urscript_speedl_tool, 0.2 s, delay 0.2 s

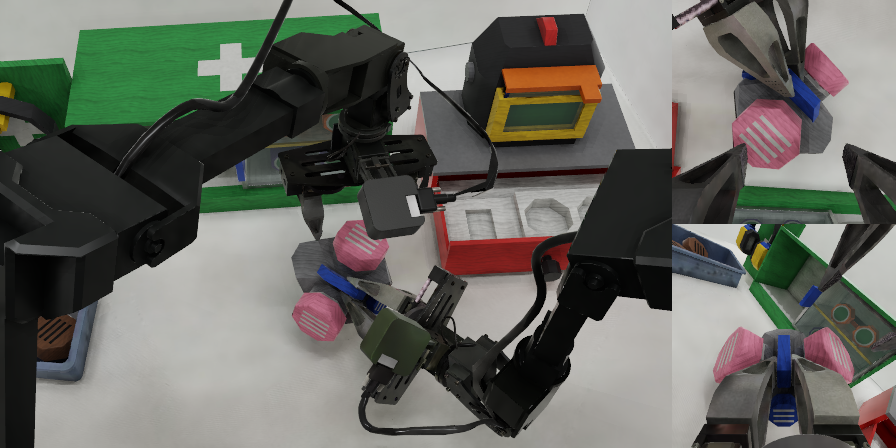R 19 712 383, -68 25 69, 50 -54 68, 12. L 13 643 427, -8 98 -16, -96 -12 -23, 63. Camera 826, 0 83 55, 100 0 0

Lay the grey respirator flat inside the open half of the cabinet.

speedl(in_tool([0.000, 0.000, 0.000, 0.00, 0.00, 0.00]), a=5) # right
rq_move(255) # right
speedl(in_tool([-0.004, 0.053, -0.028, 0.22, 0.25, -1.53]), a=5) # left
rq_move(44) # left
